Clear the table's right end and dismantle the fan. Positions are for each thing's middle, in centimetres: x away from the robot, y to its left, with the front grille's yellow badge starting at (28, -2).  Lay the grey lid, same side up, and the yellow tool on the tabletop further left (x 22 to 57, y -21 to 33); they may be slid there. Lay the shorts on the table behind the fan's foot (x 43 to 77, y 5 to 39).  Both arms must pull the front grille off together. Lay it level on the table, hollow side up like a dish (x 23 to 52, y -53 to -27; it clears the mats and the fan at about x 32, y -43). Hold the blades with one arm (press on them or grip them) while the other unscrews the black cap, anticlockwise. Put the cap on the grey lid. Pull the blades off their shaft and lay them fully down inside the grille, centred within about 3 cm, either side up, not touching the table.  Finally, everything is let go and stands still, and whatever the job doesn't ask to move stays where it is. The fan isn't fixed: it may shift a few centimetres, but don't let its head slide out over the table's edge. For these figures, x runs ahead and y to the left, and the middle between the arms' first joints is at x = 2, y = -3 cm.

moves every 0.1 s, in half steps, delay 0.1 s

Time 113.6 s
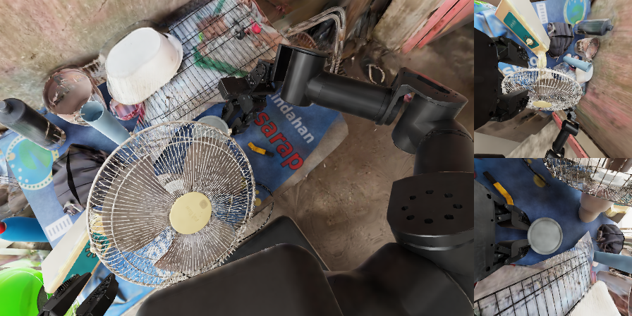C573 R493694337452585477458501591025e593615304 L434642237529561574589455502059e437608118

hold
R515480509
R533458518500502500500
R551454513501516506505
R559464492502528508505
R544490482498516503500
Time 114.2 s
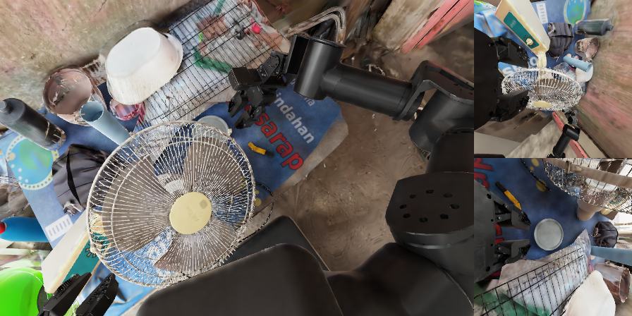C573 R502686339447583484469499595028e600609302 L434642237529561574589455502059e437608118

R536494475500516504500
R544492471499528509500
R561496462499532509500
R554498458499530509500
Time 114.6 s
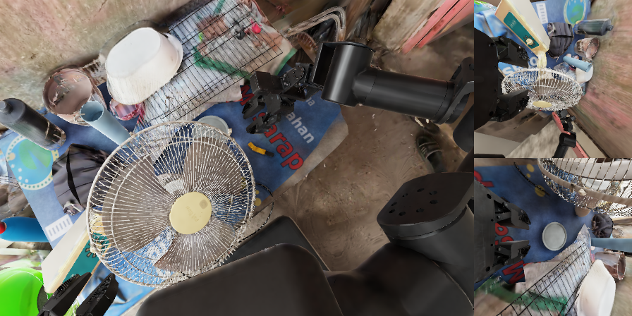C573 R509684336441580492484498599030e611599298 L434642237529561574589455502059e437608118

R550504453497530508500
R548506450497532508500
R546512444497532508506
R541516441496530507506
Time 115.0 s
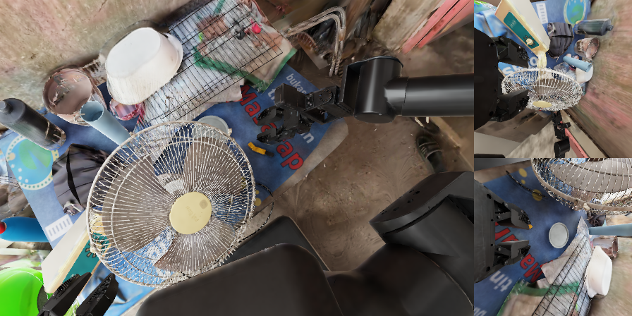C573 R518683329435575508508496600030e618580295 L434642237529561574589455502059e437608118

R526514457495518504500
R520510463497514505505e493478503
R518506471499518506500e495480504
R519512465496516502500
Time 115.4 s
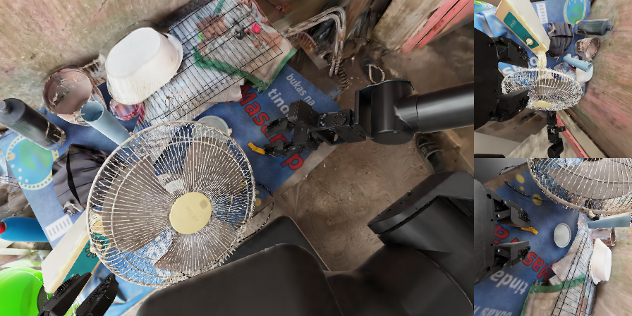C573 R523685322433572518523498597036e618572295 L434642237529561574589455502059e437608118

R516510470498514503500
R509504482498508503500
R509504485497506501500
R508502491499506502500
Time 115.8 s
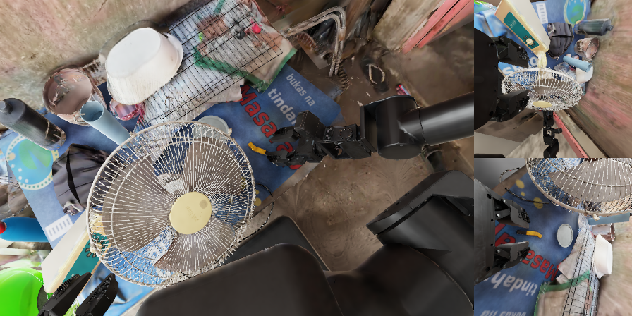C573 R526686318433571523531499595038e618571295 L434642237529561574589455502059e437608118

R508504486499508502500
R508504486499506502500
R505504484499506502500
R507504488499506502500
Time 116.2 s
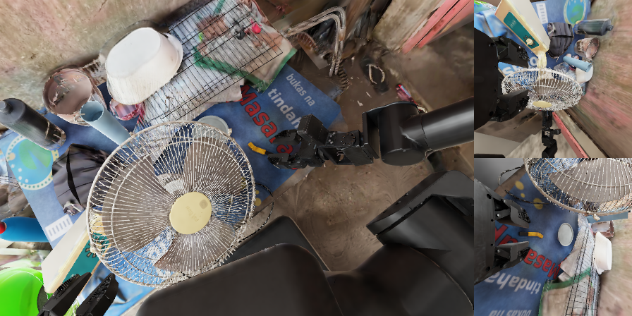C573 R527686316433570526535499594038e618571295 L434642237529561574589455502059e437608118

R506502487499506502500
R504502493
R501502494
hold
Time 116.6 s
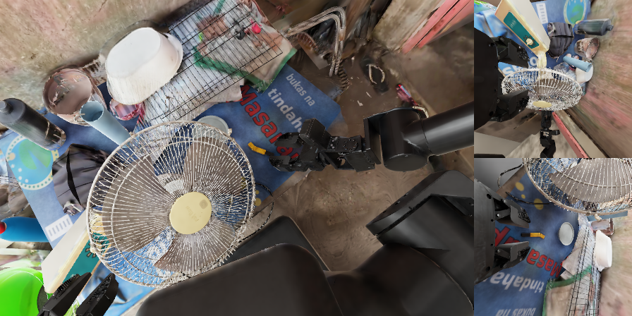C573 R528687315434570528538500592038e618572295 L434642237529561574589455502059e437608118

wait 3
R485514505
R475526510
R473526516
R483512516
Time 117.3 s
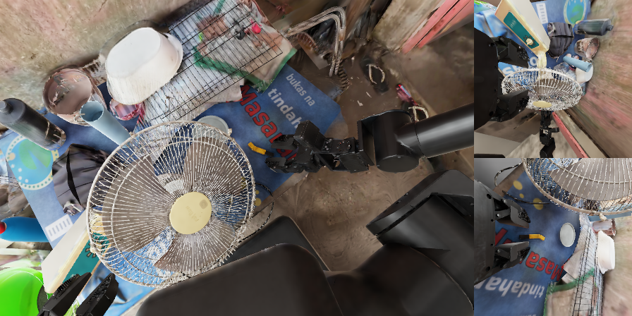C573 R524691315434570527539501592038e619577294 L434642237529561574589455502059e437608118

R485508512
R485510512
R485512512
R490508513
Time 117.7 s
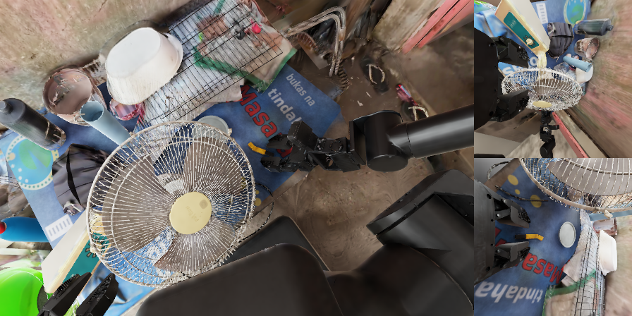C573 R521693316434570527539501592038e619583293 L434642237529561574589455502059e437608118

R491506511
R492506509500502500500
R492506509
R492506509
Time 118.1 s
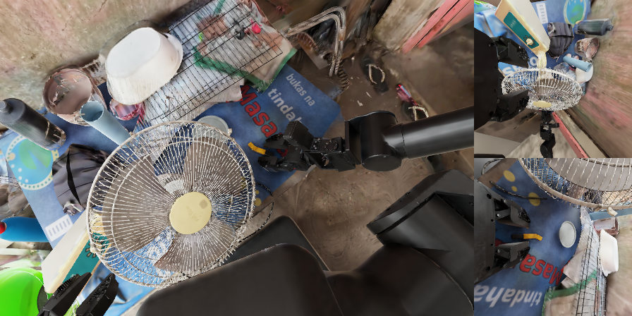C573 R520695317434570527539501592038e620586293 L434642237529561574589455502059e437608118

R492506509
R495502509502500501468
R499500509502500501468
R500498507503500499476
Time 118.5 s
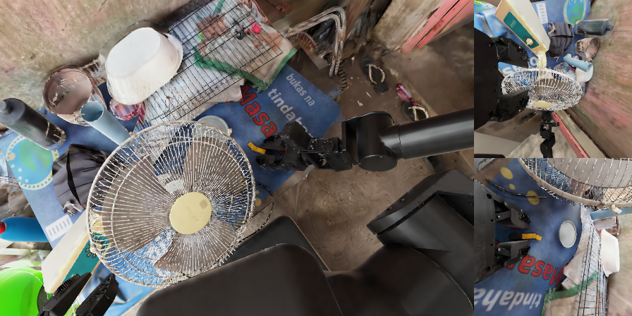C573 R518696318433569527539501592015e620588293 L434642237529561574589455502059e437608118

R504502505501500498492
R502502504501500498492
R502502504501500498492
R502502504
